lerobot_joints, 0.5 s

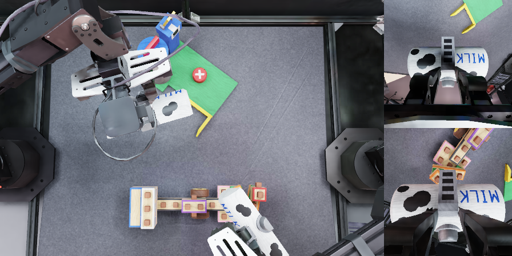R joints 28 17 -27 -11 115 -10, -141 -119 250, 26 -21 -94, 81 58 9, 26. L joints 25 11 -30 -20 108 95, 113 83 316, -29 -15 -94, 27 -96 6, 26. Camera 2 -9 844, 12 0 -99, 0 -100 0
{"right_j1.pos": 28.2, "right_j2.pos": 16.7, "right_j3.pos": -26.6, "right_j4.pos": -10.7, "right_j5.pos": 115.3, "right_j6.pos": -9.6, "right_grip.pos": 48, "left_j1.pos": 25.0, "left_j2.pos": 10.9, "left_j3.pos": -30.3, "left_j4.pos": -19.7, "left_j5.pos": 107.9, "left_j6.pos": 94.6, "left_grip.pos": 48}

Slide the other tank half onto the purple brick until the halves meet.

{"right_j1.pos": 49.2, "right_j2.pos": 16.6, "right_j3.pos": -20.3, "right_j4.pos": -26.8, "right_j5.pos": 117.6, "right_j6.pos": -43.6, "right_grip.pos": 0, "left_j1.pos": 16.9, "left_j2.pos": 29.5, "left_j3.pos": -40.2, "left_j4.pos": -45.9, "left_j5.pos": 110.3, "left_j6.pos": 94.7, "left_grip.pos": 0}
